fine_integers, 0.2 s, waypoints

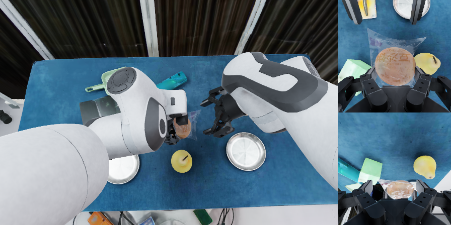R 443 -114 151, -2 59 -81, -100 -3 0, 85. L 424 -23 125, 2 -34 -94, -100 -4 0, 70. Camera 175 -14 851, 38 2 -92, 0 -100 -2
44285,-11357,15080,-18968,18346,6140,8480,42367,-2336,12533,20732,-19934,3701,6988

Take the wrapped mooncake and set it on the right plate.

44256,-11383,15068,-18996,18462,6043,8500,43585,-4782,13125,20713,-19936,3671,7000
